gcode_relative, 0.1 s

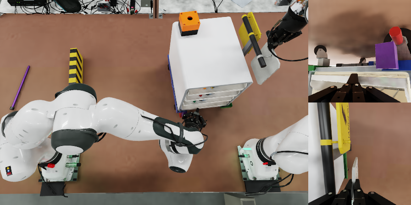R 378 -458 419, -2 -1 -100, 9 -100 1, 6. L 206 -205 109, 85 -37 -38, 40 92 0, 0. Camera -98 20 1039, 36 0 -93, -1 -100 -1

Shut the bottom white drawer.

T1 G91 G1 X-0.5 Y2.8 Z0.2 A0.0 B0.0 C0.0 S0.0
